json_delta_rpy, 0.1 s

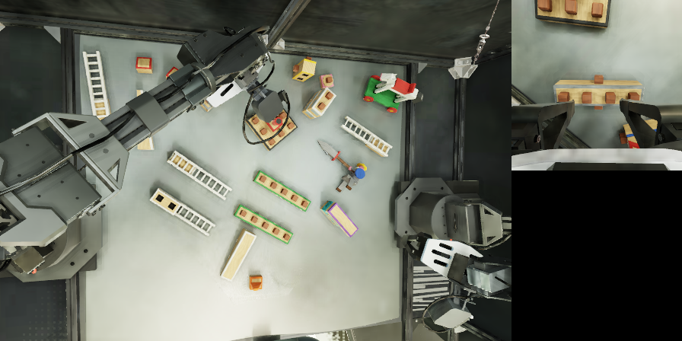R -25 -273 197, -1 1 -100, -34 -94 -1, 34. L 318 109 62, 0 -1 -100, -72 70 -1, 54. Camera 144 198 711, -3 -24 -97, 1 -97 24

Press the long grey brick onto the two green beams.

{"right": {"grip": 0.64}, "left": {"position": {"x": 0.0, "y": 0.0, "z": -3.1}}}
